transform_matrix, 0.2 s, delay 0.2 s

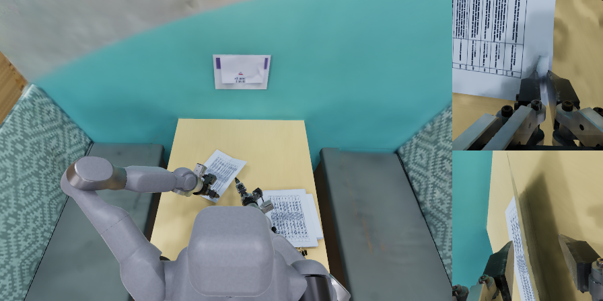R 491 -20 63, 86 31 -40, -29 -35 -89, 45. L 410 77 69, 18 -40 -90, -48 -83 28, 9. Camera -83 -5 1198, 56 4 -83, 4 -100 -2
right matrix: 0.421 -0.288 0.860 0.491 -0.882 -0.353 0.313 -0.020 0.213 -0.890 -0.403 0.063; gripper: 0.045
left matrix: 0.859 -0.481 0.177 0.410 -0.382 -0.831 -0.403 0.077 0.341 0.279 -0.898 0.069; gripper: 0.009

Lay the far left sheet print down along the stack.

right matrix: 0.419 -0.291 0.860 0.489 -0.883 -0.352 0.311 -0.020 0.212 -0.890 -0.405 0.063; gripper: 0.046
left matrix: 0.859 -0.480 0.180 0.411 -0.383 -0.834 -0.397 0.079 0.341 0.273 -0.900 0.067; gripper: 0.000
